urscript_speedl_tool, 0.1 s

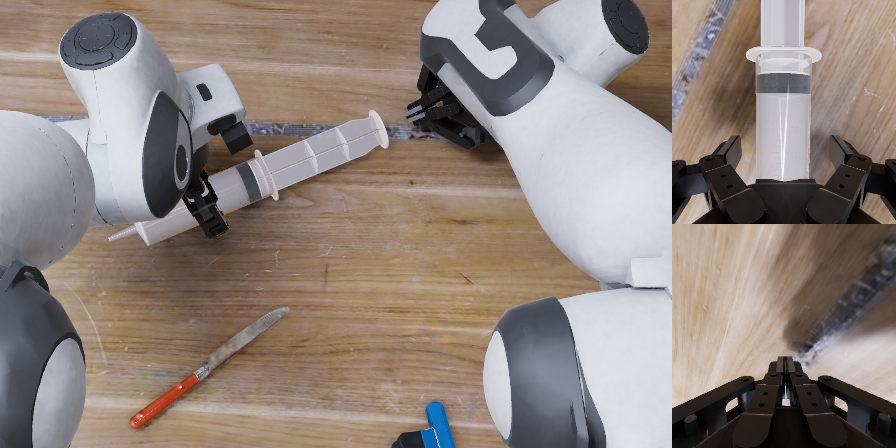R 102 1012 696, -51 82 25, 38 48 -79, 1. L -151 1013 577, 16 98 8, 45 0 -89, 78. Camera 1047, 0 88 47, 100 0 0

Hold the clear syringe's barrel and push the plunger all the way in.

speedl(in_tool([0.003, 0.002, 0.022, -0.01, -0.01, -0.02]), a=5) # right
rq_move(254) # right
speedl(in_tool([0.001, 0.001, 0.011, -0.03, 0.00, 0.01]), a=5) # left
rq_move(34) # left
